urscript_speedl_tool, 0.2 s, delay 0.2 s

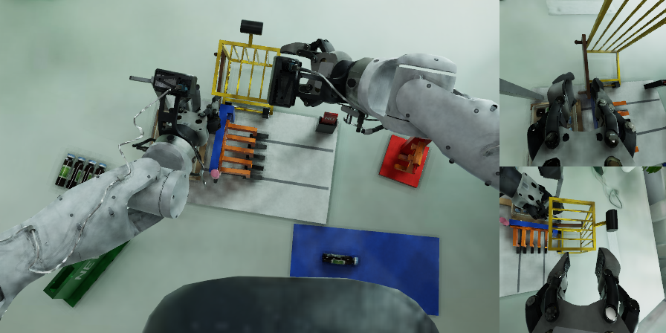R 61 778 358, -67 59 44, 16 -47 87, 45. L -82 928 361, 30 48 83, 95 -18 -25, 27. Camera 1028, 0 97 24, 100 0 0

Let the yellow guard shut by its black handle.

speedl(in_tool([0.008, 0.013, 0.002, 0.00, 0.02, -0.03]), a=5) # right
rq_move(157) # right
speedl(in_tool([-0.003, 0.000, -0.001, 0.01, 0.00, 0.00]), a=5) # left
rq_move(198) # left
